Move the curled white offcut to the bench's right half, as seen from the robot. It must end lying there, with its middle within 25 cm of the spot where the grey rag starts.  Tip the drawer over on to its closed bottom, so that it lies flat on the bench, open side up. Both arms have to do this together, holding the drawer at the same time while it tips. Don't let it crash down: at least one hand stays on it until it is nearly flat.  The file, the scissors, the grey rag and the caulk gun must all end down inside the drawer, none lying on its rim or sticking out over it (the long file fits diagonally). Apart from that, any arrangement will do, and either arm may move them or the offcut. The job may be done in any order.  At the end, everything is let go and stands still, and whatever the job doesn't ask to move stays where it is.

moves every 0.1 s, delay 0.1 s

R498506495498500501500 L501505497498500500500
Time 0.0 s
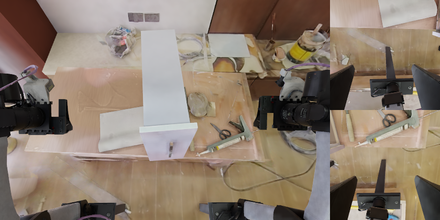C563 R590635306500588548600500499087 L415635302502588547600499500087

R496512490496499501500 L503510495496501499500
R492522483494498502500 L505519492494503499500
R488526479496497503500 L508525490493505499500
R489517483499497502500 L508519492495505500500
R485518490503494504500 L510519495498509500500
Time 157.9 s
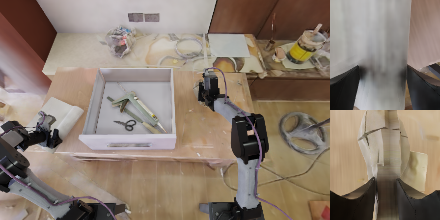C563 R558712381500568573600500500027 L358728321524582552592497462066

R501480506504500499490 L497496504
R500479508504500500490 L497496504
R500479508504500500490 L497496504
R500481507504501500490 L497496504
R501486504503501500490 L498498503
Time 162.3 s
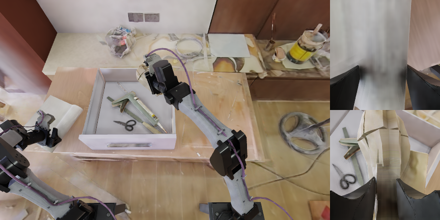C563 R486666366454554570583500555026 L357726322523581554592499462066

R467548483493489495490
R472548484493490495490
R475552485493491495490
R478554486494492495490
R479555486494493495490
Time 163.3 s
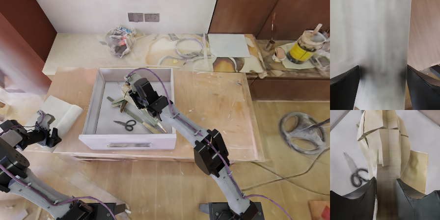C563 R468690359447558561576500565026 L357726322523581554592499462066

R495562496495499496490
R498566493493499494490
R497566493493499494490
R498557494495499495490
R494555490495499496490
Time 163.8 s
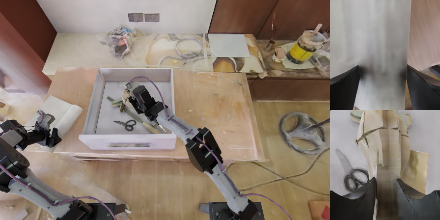C563 R466708359449563559575500566026 L357726322523581554592499462066

R491548487495498496490
R492542487495498496490
R491543484495498496490
R491539484496499497490
R491535485496499498490
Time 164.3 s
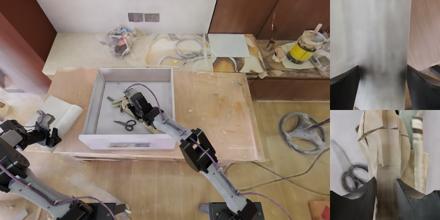C563 R463716356449565557574499567026 L357726322523581554592499462066

R493533487496499498490
R495533489497500498490
R495531491497500498490
R495530491497500498490
R495530490498500498490
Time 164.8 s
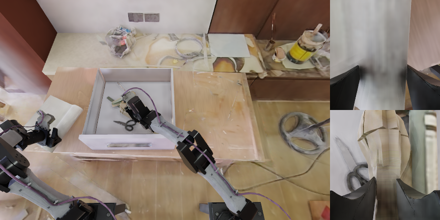C563 R460720353449565556574500568026 L357726322523581554592499462066

R496528491
R496526492498501499490
R497528493498502499490
R499528494497502498490
R501528494497502498490
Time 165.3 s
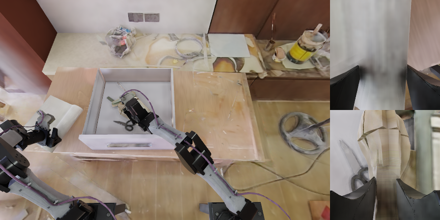C563 R458721352449563558575500567026 L357726322523581554592499462066

R501526495497501498490
R501523495497501498490
R501523495498500498490
R501523495498500498490
R501520494
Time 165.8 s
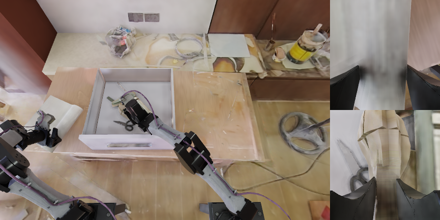C563 R458723352450564558575500566026 L357726322523581554592499462066

R501515495
R501507497
R501504498
R501504498
R501505498
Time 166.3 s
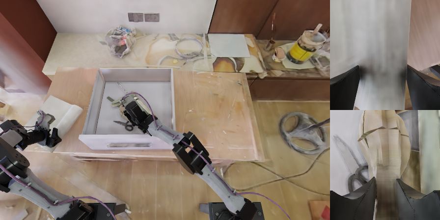C563 R458726351450565558575499566026 L357726322523581554592499462066

R501505498
R501504498
R501504498
R501503498
R501503498
R501503498
R501503499
R501502499
R501502499
R501502499
R501502499
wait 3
R501501500499500500540
R501501500499500500540
R501500500499500500540
R500499501500500500512
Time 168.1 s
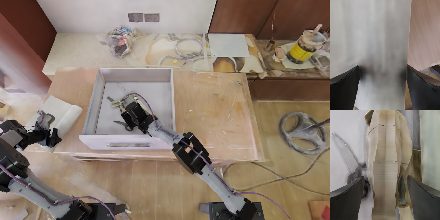C563 R458727351451566557576500566068 L357726322523581554592499462066

R500497502501500500506
R499497502
R499497502
R499497502
R498491503501500501500
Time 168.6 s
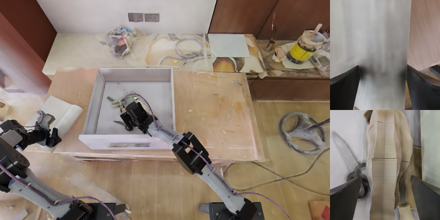C563 R458728351451566557576500566074 L357726322523581554592499462066

R497486504502500502500
R497471507503500504500 L504495499
R497457511505501505500 L507490499501502501490
R506439516505502505500 L516476500502502502490
R515422520505503505500 L525463500503502503490
R512422521506503506500 L521463502504502504490
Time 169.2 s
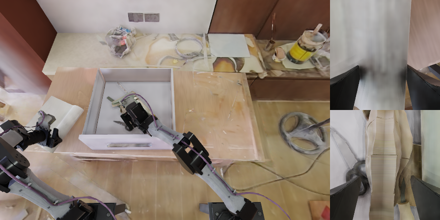C563 R460726350453569555576499565074 L361725321524581553592498461066

R506430521508502507500 L510470504504501504490
R517433519505501505500 L515464502503498503490
R531432518502500502500 L526453501504496503490
R526436518503500502500 L523455502504497504490
R531423524505498503500 L524445506505494504490
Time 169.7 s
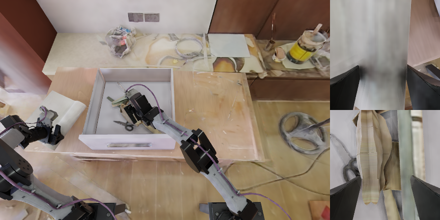C563 R469712356455570556578501562074 L368710324521579557592504461066

R534419521504495502500 L527445502504491502490
R520426518506494504500 L523460498502492501490
R506430519510495507500 L514474497502494501490
R510437507506494503500 L514483492498492499490
R522444496500492499500 L521482489496490498490
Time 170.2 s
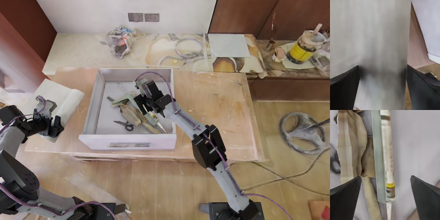C563 R480704359457575550577502564074 L374697326516578561594506468066

R521444497500491499500 L522476491497491499490
R526438504503493501500 L524471493499493500490
R530436504503495501500 L525474492499494500490
R526441501504495502500 L523480492499495500490
R525444498504496502500 L525483491499497500490
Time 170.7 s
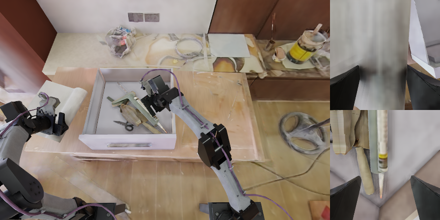C563 R493700354462585536573504568074 L384689325515579559596502473066

R529449491502496501500 L527486489498499500490
R532458486500497500500 L528488489
R535463487501499500500 L531487491499503502490
R538466486501501500500 L533488490500505502490
R541465484502501500500 L536489491500507502490
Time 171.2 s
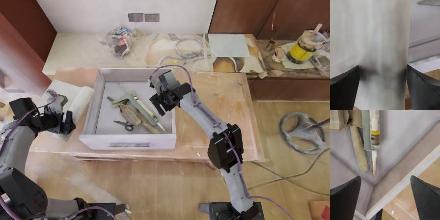C563 R506694348465589531573505568074 L396685324519580557595499469066

R530465490504501501500 L526492491500504502490
R529462495507502503500 L528491492501506502490
R531462497508503503500 L533491490501508502490
R538461496508505503500 L541489490501511502490
R529464500509504503500 L529491492501508502490
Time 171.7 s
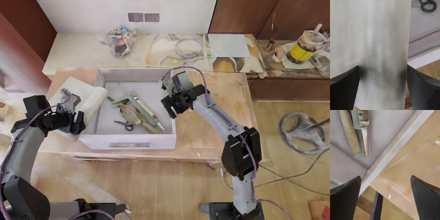C563 R520689343468589532577505563074 L410682324526580554590499457066

R529463500509504503500 L529491492501508502490
R531465498509505502500 L532491491501509502490
R539464497509506502500 L541487491502512502490
R532465500510505502500 L530487493503508502490
R533465500510505502500 L529487493503508502490
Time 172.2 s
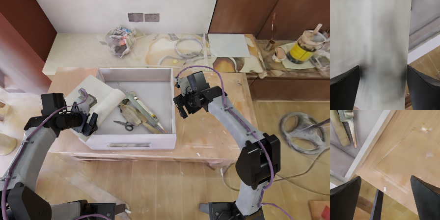C563 R532684343470587539583504556074 L425680322534581548583499444066

R535467497509505501500 L532487493502509502490
R542467495509507500500 L539485493503511502490
R532468498509505500500 L528483497504507501490
R532467498509505500500 L527480500505507501490
R536469496509506500500 L531478500505508501490
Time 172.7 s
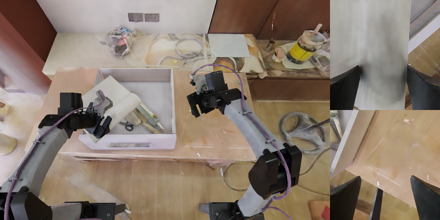C563 R544678341472585545587503549074 L438680320540582541575497433066

R545468494509507499500 L539478499505511501490
R535470496508505499500 L528482499505507501490
R533470496508505499500 L526486499504506501490
R535472493507505499500 L529489497502507502490
R544472490507507499500 L537488497502510502490
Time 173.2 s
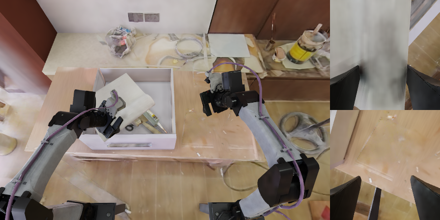C563 R558674340478584550592501539074 L453675319546581537564499423066

R534473492507505499500 L528491499502507501490
R532473491507504499500 L526495497501506502490
R534474489506504499500 L528497495500507502490
R542473487505505499500 L536498494500509502490
R533475490506504499500 L527498496501507502490
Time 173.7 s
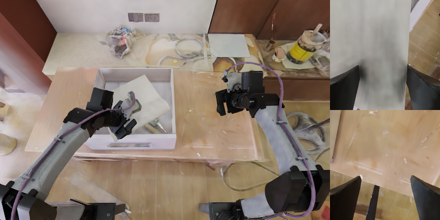C563 R574669338484583554596499529074 L468674317550581528552497415066

R531474491506503499500 L526499496501506502490
R532473489506503499500 L528500496501507502490
R540471488506505499500 L535501494501509501490
R531470492507504499500 L527501495501507501490
R530467493508503499500 L528500497502507501490
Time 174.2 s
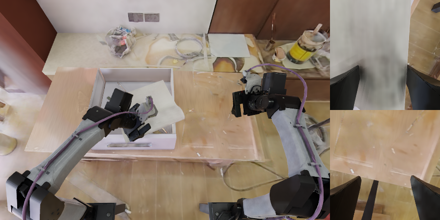C563 R589668334490584553598500519074 L480677313553583520541496409066

R532463493509503498500 L532499499503507500490
R540460493509504498500 L539501498503509500490
R531462495510503497500 L530500500503507500490
R529464496509502497500 L531499502504507499490
R528466493508501498500 L536498503505508499490
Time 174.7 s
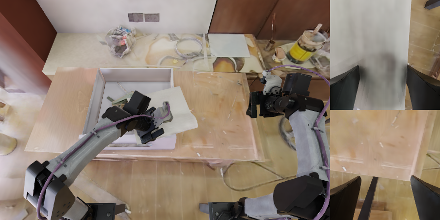C563 R602664331494584554599501511074 L493679312554583513530495405066

R534465492508502497500 L544499501505510498490
R526470495507501497500 L533499501504508499490
R518475496506499498500 L531499501504507498490
R515478495505498498500 L535497502505508498490
R517480493504498499500 L544498499505511497490
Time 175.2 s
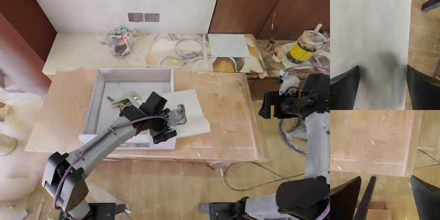C563 R612659327496583556600501506074 L507681312556582508520496402066

R514482496504498498500 L534498499505509498490
R509485499504497498500 L533499499504509498490
R505487499503497499500 L537497501505510497490
R505487498502497499500 L544498499505512497490
R505486500503498499500 L532499496504510498490
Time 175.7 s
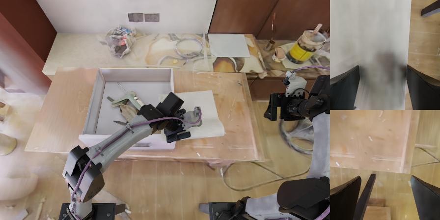C563 R615658325495584554600502507074 L523682312559581504508499400066

R504486501504497498500 L532501495503510498490
R503486501504497498500 L535500497504511498490
R502487500504497498500 L544501497504513497490
R503487501504498498500 L532502495504510497490
R503487502504498498500 L528509491502510499490
